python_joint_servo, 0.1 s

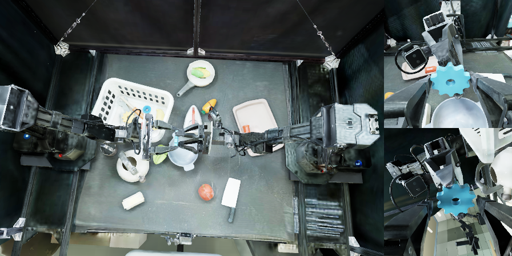R joints -3 13 44 -2 -57 109, 8 39 180, 1 100 -2, -31 -1 -95, 59. L joints 2 0 61 1 -60 0, 10 48 180, 1 -100 -2, -100 -1 1, 51. Camera -164 -11 962, 26 1 -97, 5 -100 0
right.servo_j([-0.058, 0.225, 0.765, -0.037, -0.992, 1.902])
right.gripper.move(0.059)
left.servo_j([0.027, -0.001, 1.068, 0.010, -1.053, -0.006])
left.gripper.move(0.051)

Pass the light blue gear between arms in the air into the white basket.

right.servo_j([-0.060, 0.200, 0.801, -0.038, -1.001, 1.907])
right.gripper.move(0.060)
left.servo_j([0.028, -0.019, 1.102, 0.016, -1.067, -0.007])
left.gripper.move(0.042)
